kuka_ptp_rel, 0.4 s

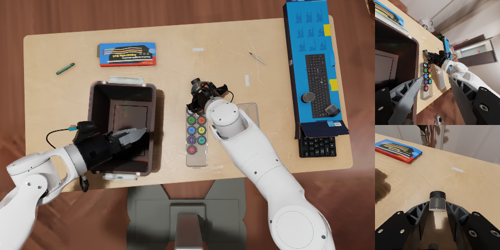R joints -16 -82 -35 -38 110 11 -2, 659 -35 16, 62 30 -72, 47 -88 4, 32. L joints 52 -24 -44 -99 -132 41 10, 482 146 227, 44 -75 -50, -9 -59 80, 53. Camera 444 18 875, 9 -1 -100, 0 -100 1

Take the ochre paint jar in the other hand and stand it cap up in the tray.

R: PTP_REL {A1 3.32, A2 3.93, A3 0.12, A4 -7.83, A5 -0.44, A6 -1.94, A7 -1.25}
R: GRIP(0.0)
L: GRIP(54.2)
